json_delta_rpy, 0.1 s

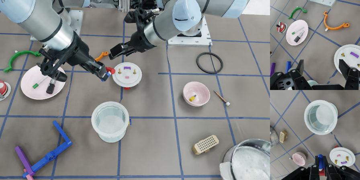R 527 -58 283, 0 49 -87, -59 -71 -39, 12. L 402 -12 238, -16 -61 -78, -58 70 -42, 76. Camera 876 14 801, -50 5 -86, 1 100 5

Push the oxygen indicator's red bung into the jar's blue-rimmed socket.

{"right": {"grip": 0.00}, "left": {"position": {"x": 7.7, "y": 0.6, "z": 4.1}, "rotation": {"roll": -3.3, "pitch": -3.2, "yaw": -2.0}}}
